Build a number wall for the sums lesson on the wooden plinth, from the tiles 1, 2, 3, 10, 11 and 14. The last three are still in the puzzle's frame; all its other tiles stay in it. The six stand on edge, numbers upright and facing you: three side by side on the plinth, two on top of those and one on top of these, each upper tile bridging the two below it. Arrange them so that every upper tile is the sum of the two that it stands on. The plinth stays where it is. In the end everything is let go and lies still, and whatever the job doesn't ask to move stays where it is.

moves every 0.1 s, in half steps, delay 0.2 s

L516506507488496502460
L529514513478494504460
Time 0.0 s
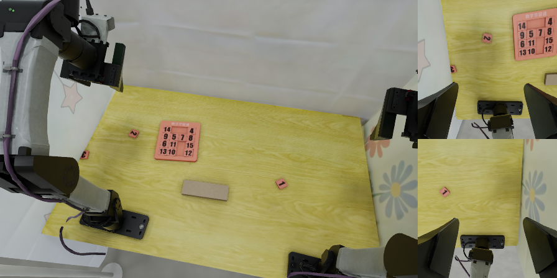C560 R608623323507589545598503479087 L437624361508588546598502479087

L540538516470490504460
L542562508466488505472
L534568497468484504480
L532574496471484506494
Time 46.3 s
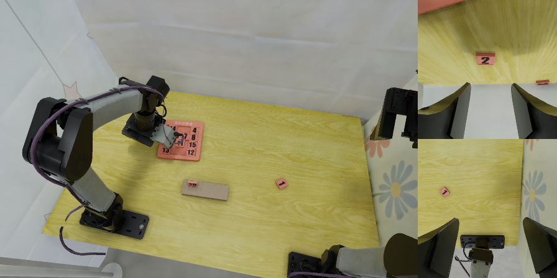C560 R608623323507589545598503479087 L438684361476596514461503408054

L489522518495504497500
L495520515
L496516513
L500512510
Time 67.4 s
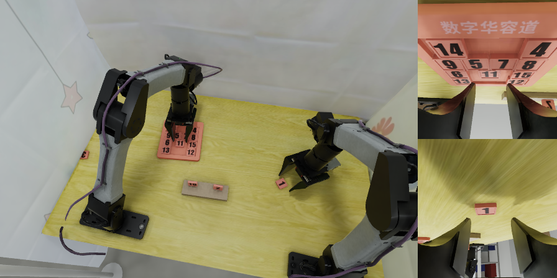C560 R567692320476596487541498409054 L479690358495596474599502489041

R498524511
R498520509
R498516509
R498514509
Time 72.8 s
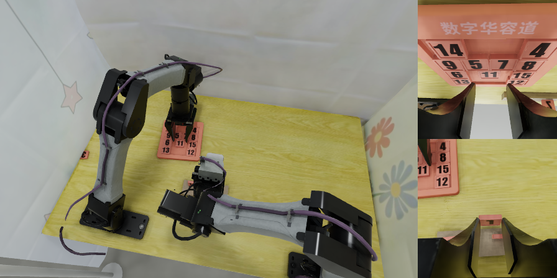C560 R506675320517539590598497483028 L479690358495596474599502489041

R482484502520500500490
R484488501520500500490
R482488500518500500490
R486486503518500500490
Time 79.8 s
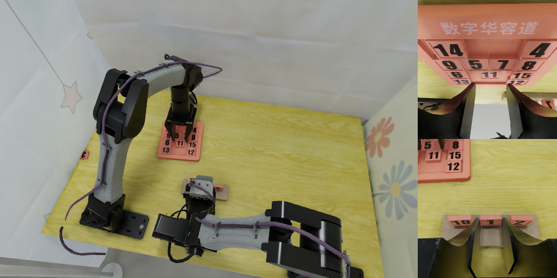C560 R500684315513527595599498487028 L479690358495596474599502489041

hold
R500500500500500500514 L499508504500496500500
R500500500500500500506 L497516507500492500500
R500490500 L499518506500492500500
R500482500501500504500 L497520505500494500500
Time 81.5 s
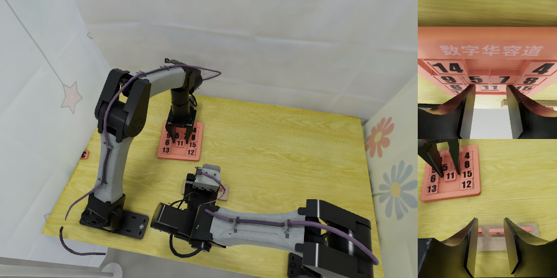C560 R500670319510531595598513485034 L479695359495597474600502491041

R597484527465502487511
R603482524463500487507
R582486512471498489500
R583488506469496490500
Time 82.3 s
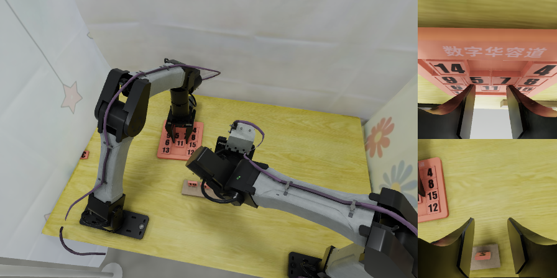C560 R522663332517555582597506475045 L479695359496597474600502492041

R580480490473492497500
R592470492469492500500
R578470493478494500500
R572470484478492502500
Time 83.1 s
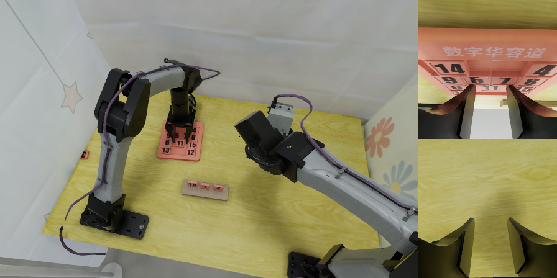C560 R546659334519573565596499473045 L479695359496596474600502492041

R566464473483486505500
R582460469481488508500
R564462475489490506500
R557462470489486508500
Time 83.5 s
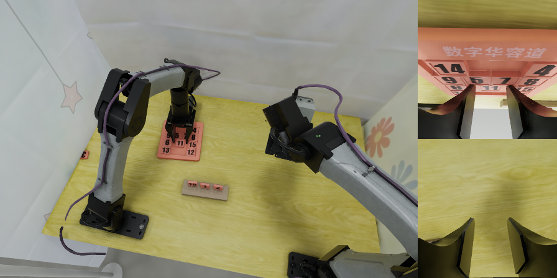C560 R557656334517579559596499473045 L479695359496596474600502492041

R560464465487484509500
R578462462485486509500
R557464468491488506500
R552466463493486505500
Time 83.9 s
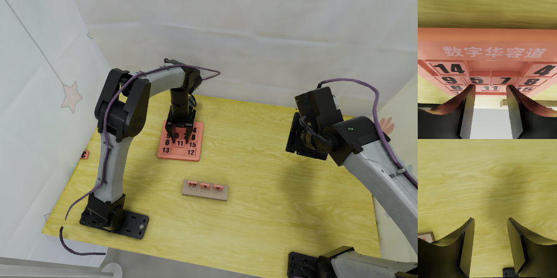C560 R567653333515583554597499474045 L479695359496596474600502492041

R551470461491484508500
R559470460491488508500
R554468463495488507500
R536472466497486507500
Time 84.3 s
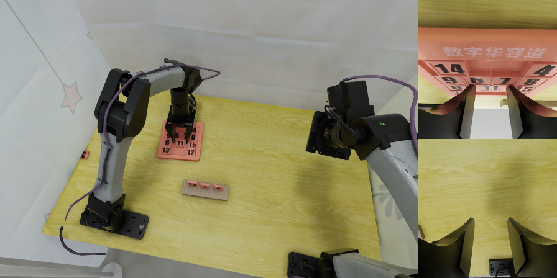C560 R580650330513587548597500474045 L479695359496596474600502492041

R526478468499486506500
R521478473501488504500
R518478476503490504500
R516478478505492505500
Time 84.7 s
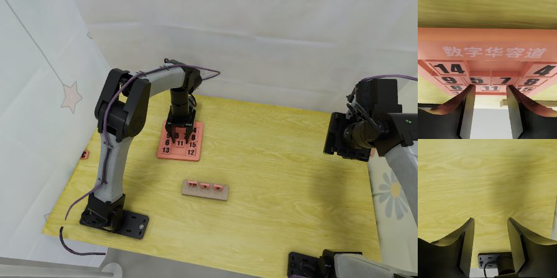C560 R587648327511589544597500475045 L479695359496596474600502492041

R514478479505492505500
R514476479505494505500
R513478481505492503500
R509478482505494503500
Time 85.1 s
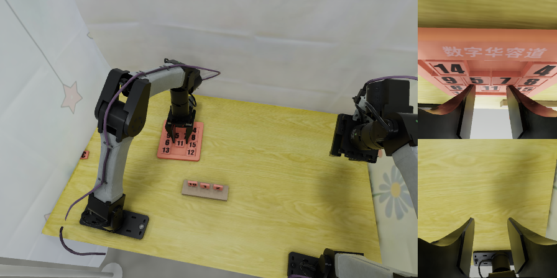C560 R591648326510590543597500477045 L479695359496596474600502492041

R503478485507494503500
R499478486507494505500
R497480486507494505500
R497480486507496505500
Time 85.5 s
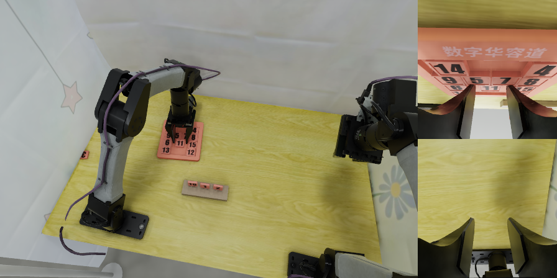C560 R593648325510590542597500477045 L479695359496596474600502492041

R496478489507496505500
R498478488507496503500
R498482490507496503500
R498488492
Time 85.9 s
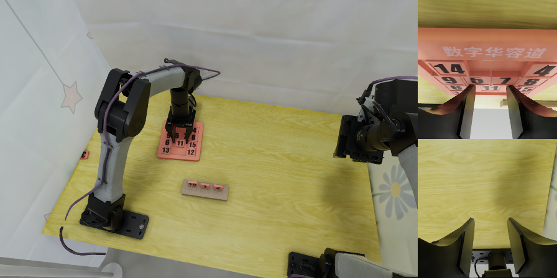C560 R593647324509590543598501478045 L479695359496596474600502492041

R497498496
hold
hold
hold
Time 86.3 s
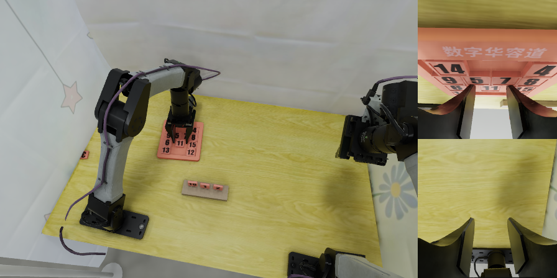C560 R592645323507589546598503480045 L479695359496596474600502492041

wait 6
L500500500500500500480
L500500500500500500480
L500500500500500500488
L500498502500500500492
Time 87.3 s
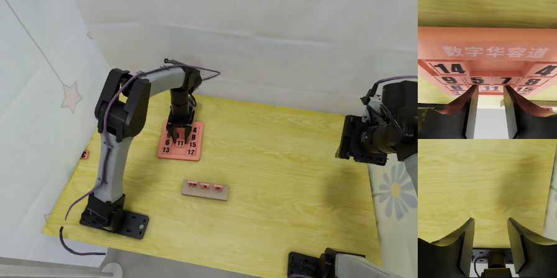C560 R592645323507589546598503480045 L479695359496596474600502492031

L500498502500500500492
L500498502500500500492
L500494502
L500488502
L500480502
L500470502
L500460502
L500450500
L510432488509500504490
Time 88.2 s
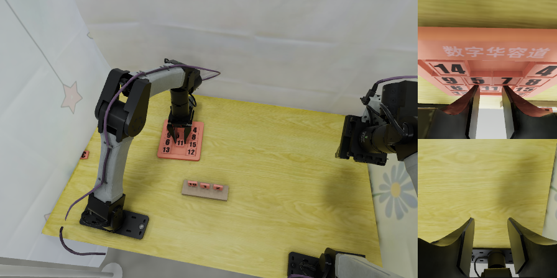C560 R592645323507589546598503480045 L479695359496597474600502492029

L521414473516502511490
L536404458530502516490
L552392445544504518490
L552396433550500516490
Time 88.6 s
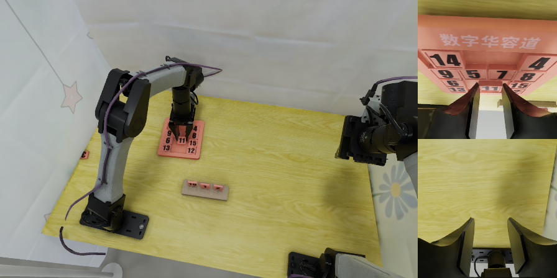C560 R592645323507589545598503480045 L482692360495598479600504492029

L544410434556496515490
L537426442560492513490
L534436446563490508490
L529438449566490503490
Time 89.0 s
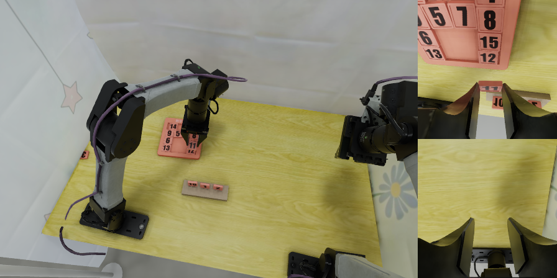C560 R592645323507589545598503480045 L492682348486599500598514488029

L523438451569490498490
L516440456570488494490
L510442459569488490490
L503446465571490488490
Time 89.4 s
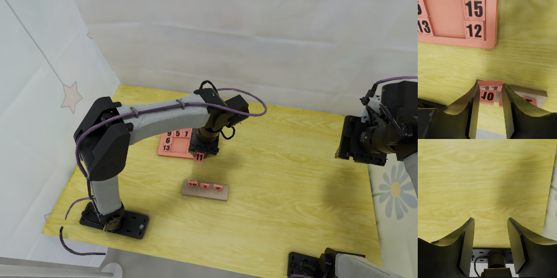C560 R592645323507589545598503480045 L498678336482595527597521491029

L498448470570490484490
L493448477572492482490
L493446483571494478490
L492444489571498476490
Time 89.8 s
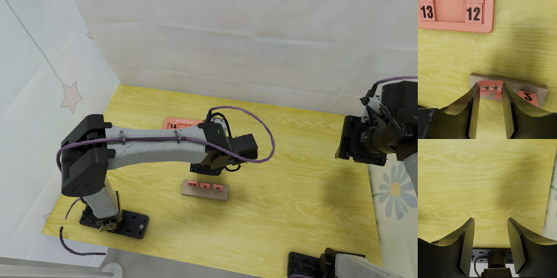C560 R592645323507589545598503480045 L499676326482583552597523496029

L493444493570502472490
L493444497567506470490
L494444499567508468490
L500444500565514467490
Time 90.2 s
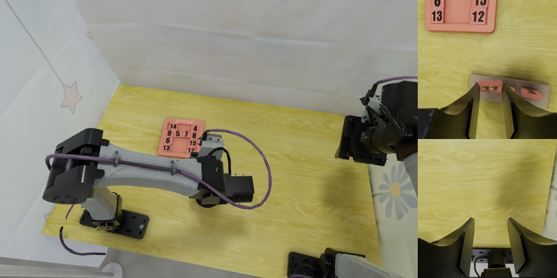C560 R592645323507589545598503480045 L498675321487568572598520499029

L502446500563518467490
L505454503551516469490
L509460504539512472490
L511466506532510475490
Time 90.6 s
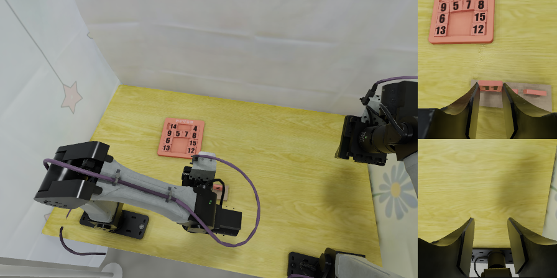C560 R592645323507589545598503480045 L496675317499545589599513494029

L511472502527512480490
L508480500525512485490
L508484498524512489490
L508480500520510490490
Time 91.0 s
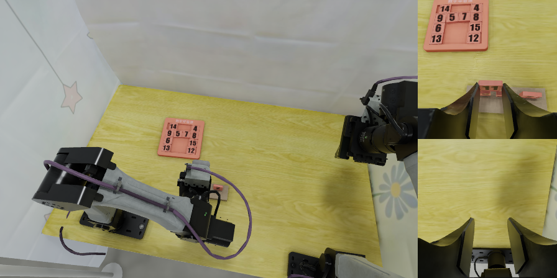C560 R592645323507589545598503480045 L496674317505535593600506492029

L506474501516508491490
L507470503513506491490
L506470501511506494490
L504470501511506496490
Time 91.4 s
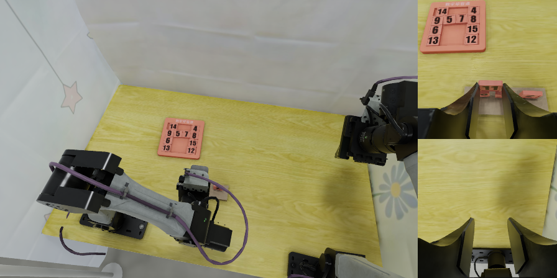C560 R592645323507589545598503480045 L496676317509530595599504490029

L504470501511506496490
L502474502509506496490
L498478502506504499490
L496482503
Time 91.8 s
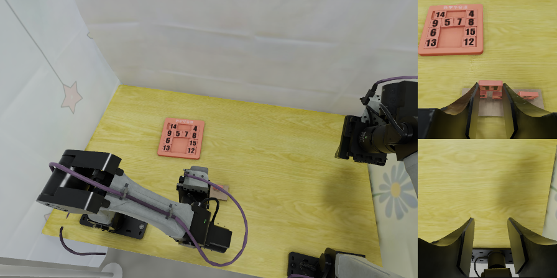C560 R592645323507589545598503480045 L497675317510528596599502489029

L494488501
L494494501
L494498499
L494500501
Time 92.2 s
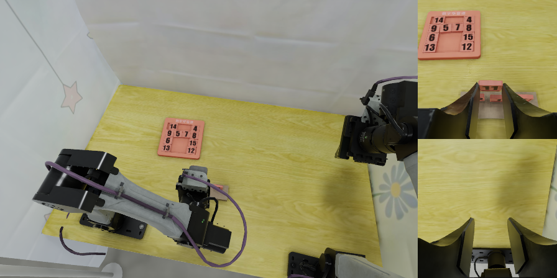C560 R592645323507589545598503480045 L498672317512525596599500487029

L496500501
hold
hold
hold
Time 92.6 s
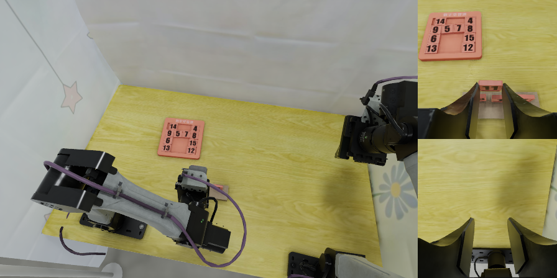C560 R592645323507589545598503480045 L497672317512525596599501487029

hold
hold
hold
hold
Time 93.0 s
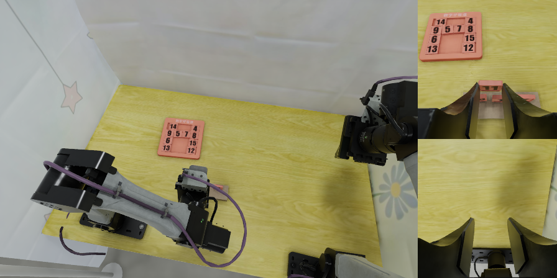C560 R592645323507589545598503480045 L497672317512525596599501487029

hold
L500506498
L499510496
L499518496
L497524495496500501490
L499530494
L502532491
L511528492495500495490
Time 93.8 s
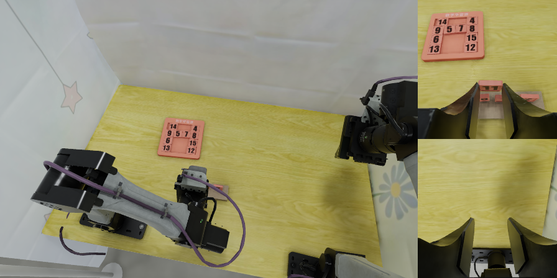C560 R592645323507589545598503480045 L496673317512525596599504487029

L513530491495500495490
L513532491495500495490
L513532493497500495490
L511530494
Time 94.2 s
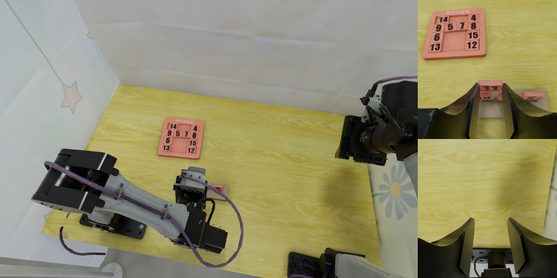C560 R592645323507589545598503480045 L495675317512525596599504487029

L513526493
L513520493497500495490
L513518493
L513518493
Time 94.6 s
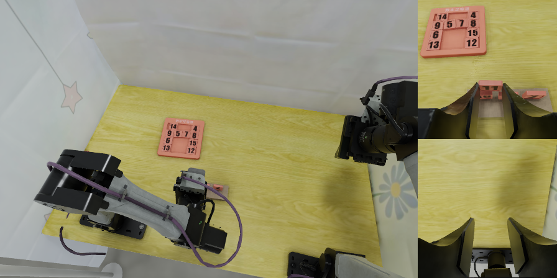C560 R592645323507589545598503480045 L495676317512525596599504487029

L511518494
L509514494
L507508495
L504504497
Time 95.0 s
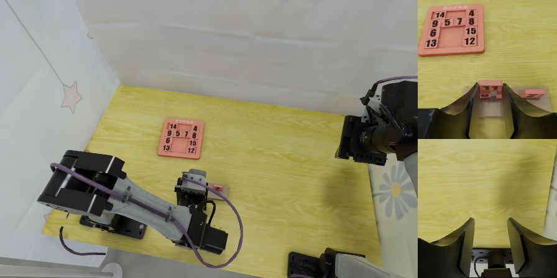C560 R592645323507589545598503480045 L496678317512525596599503486029

hold
hold
hold
hold
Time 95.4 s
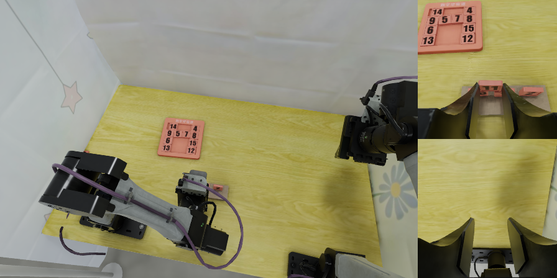C560 R592645323507589545598503480045 L497679316513526596599502486029

L500500500500498500521
L500500500500500500521
L500498500500500502515
hold
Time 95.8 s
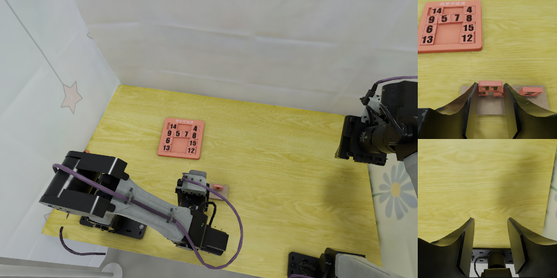C560 R592645323507589545598503480045 L497679316513526596599501487040

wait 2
L500490500500500498500
L502482500499500494500
L502474500498500490500
L504468499495500487500
L504462499495500485500
L504462499495500483500
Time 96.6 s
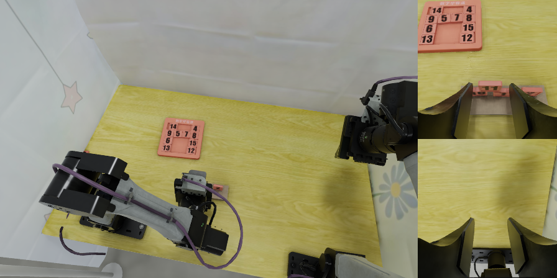C560 R592645323507589545598503480045 L497678316513526596599500487048

L502462500497500484500
L502462500497500484500
L498454511487494486500
L496444519477490486500
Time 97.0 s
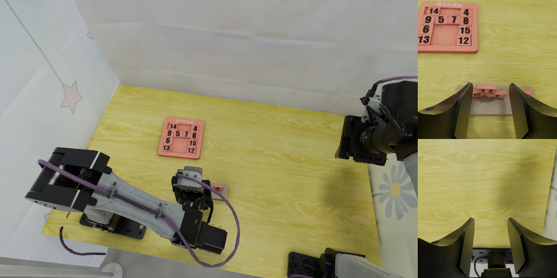C560 R592645323507589545598503480045 L497674316515527595599491487048

L494452530465486499500
L489470537460486514500
L487494537454490525490
L486506533451496530490
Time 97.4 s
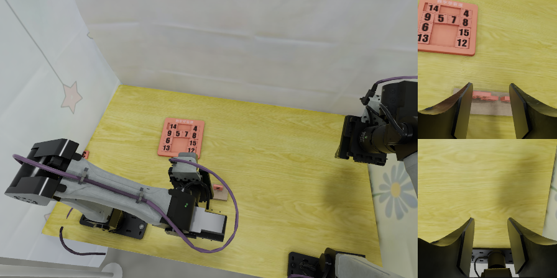C560 R592645323507589545598503480045 L498666319512537592598482495048

L488508533447502529494
L492506532446506525500
L493510534445512521500
L493514534443514520500
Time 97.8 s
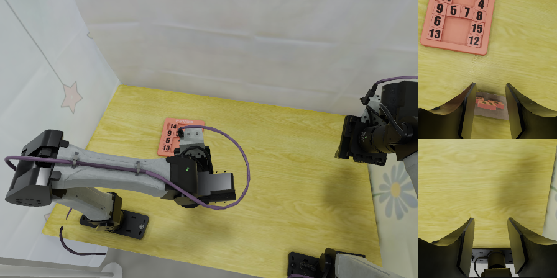C560 R592645323507589545598503480045 L496667327499559581600493506039

L491522538442518518500
L494526540440520514500
L486532542441522510500
L482534542440524506500
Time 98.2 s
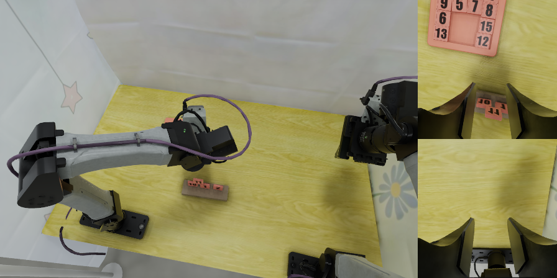C560 R592645323507589545598503480045 L494668334493576565600502508039

L475538538439524502500
L471542536440524498500
L467544529444524493500
L470542522449522492500
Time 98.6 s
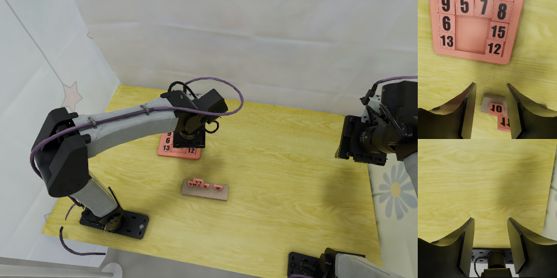C560 R592645323507589545598503480045 L488674345490592537599510503039

L476536515457520490500
L493520505471518489500
L496518503480514490500
L496516501484512489500
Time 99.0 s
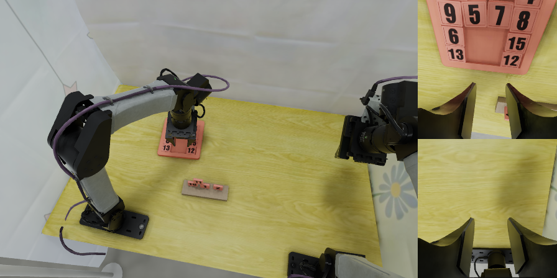C560 R592645323507589545598503480045 L481682349491599515599509496039

L493522505484508491500
L493522507486506493500
L495522507488506492500
L497520507490504492500
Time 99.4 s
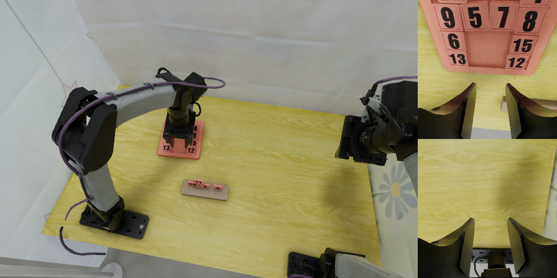C560 R592645323507589545598503480045 L480684349493599507599507492039

L498518509490504492500
L496520509490504492500
L500518508492504491500
L502512508494502491500
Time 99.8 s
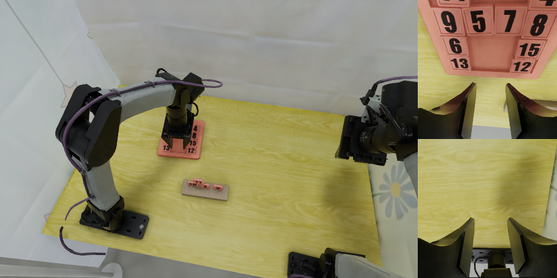C560 R592645323507589545598503480045 L478687350494600503599507490039

L506508509498502492500
L506506509498502492500
L506506509498502492500
L506506509498502492500
